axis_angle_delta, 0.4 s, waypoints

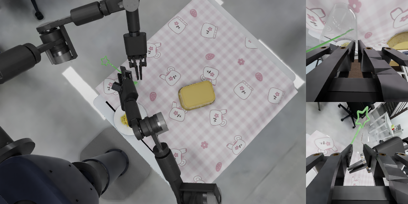R 431 210 177, 35 70 -63, 73 21 64, 27. L 484 166 97, -45 -55 -71, 77 -64 0, 6. Camera 332 -73 1153, 11 11 -99, 71 -70 0

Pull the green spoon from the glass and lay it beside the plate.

right position: -1.0 1.3 -0.3; rotation: 0.33 0.86 -0.39 28.5; gripper: 3.0
left position: 0.0 0.0 0.0; gripper: 0.0
